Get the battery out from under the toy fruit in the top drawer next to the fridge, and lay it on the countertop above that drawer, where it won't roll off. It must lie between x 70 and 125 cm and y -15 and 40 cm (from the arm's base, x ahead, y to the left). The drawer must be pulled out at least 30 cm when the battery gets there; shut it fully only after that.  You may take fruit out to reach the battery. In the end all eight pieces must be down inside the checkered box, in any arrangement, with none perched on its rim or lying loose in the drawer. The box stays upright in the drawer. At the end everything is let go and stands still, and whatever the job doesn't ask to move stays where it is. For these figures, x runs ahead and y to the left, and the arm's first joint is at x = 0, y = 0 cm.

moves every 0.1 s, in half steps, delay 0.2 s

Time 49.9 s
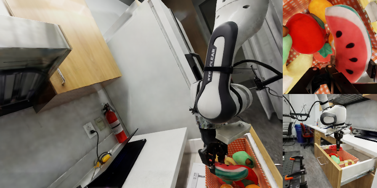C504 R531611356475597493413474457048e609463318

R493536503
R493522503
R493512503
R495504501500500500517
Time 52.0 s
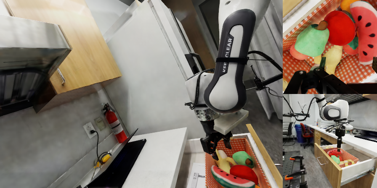C504 R550604365502600502405502468077e614458312

R550484518513516475500
R530484511508510484500
R519486507506506490500
R516486508505504491500
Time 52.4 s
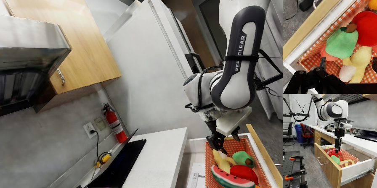C504 R558604368516599506404517477077e615458311

R516486508505504491500
R515486507505504491500
R515486507505504491500
R515488507505504491500
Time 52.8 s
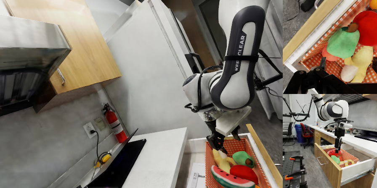C504 R559603368516598506404517477077e615458311

R515488507505504491500
R515488507505504491500
R515488507504502493500
R515488507506502494500
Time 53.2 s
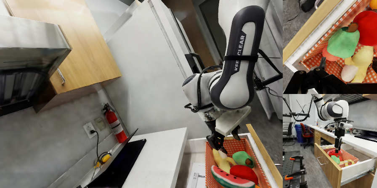C504 R559603368517598506404518477077e614458311

R515488507506502494500
R515488507506502494500
R513488506504502493500
R513488506504502493500
R512488503504502493500
R510490503504502493500
R510490503503502495500
R510490503503504495500
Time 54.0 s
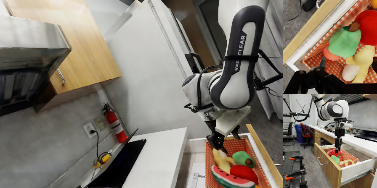C504 R559603368518598507404519477077e614458311

R510490503503504495500
R510490503503502495500
R510490503503502495500
R510490503503502495500
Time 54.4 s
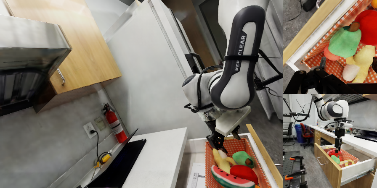C504 R559603368518598507404519478077e614458311

R510490503503502495500
R510490503503502495500
R509502505503498495500
R506516506502492497500
R506542509501490498500
R505568510501488498500
R507584511500490500500
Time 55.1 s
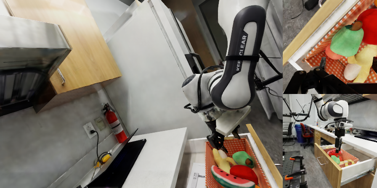C504 R560603369520598509405521476077e613459312

R508592510499492502500
R508584507
R506572509
R505558508
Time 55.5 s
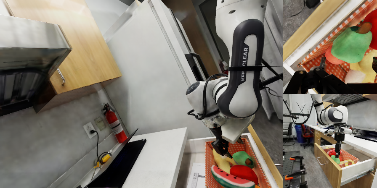C504 R562614370520598509406522472077e609462316

R502548508
R496534507
R494524506
R492516505503500502460
